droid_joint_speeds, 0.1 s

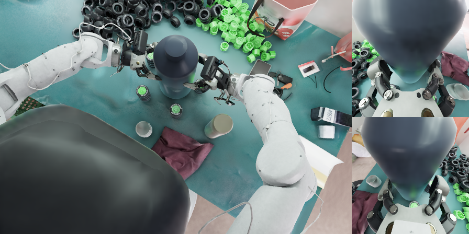R joints 1 -80 -54 -48 -24 -44 -55, 470 49 211, -11 97 -22, 99 11 0, 105. L joints 65 -42 -50 -87 55 -40 10, 444 137 211, 40 -89 -22, -91 -41 0, 101. Camera 195 -55 1007, 13 8 -99, 50 -87 0

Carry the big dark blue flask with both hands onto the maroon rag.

[0.00, 0.00, 0.00, 0.00, 0.00, 0.02, 0.00, 0.25, -0.16, 0.09, 0.24, 0.04, -0.03, 0.06, 0.13, 0.25]
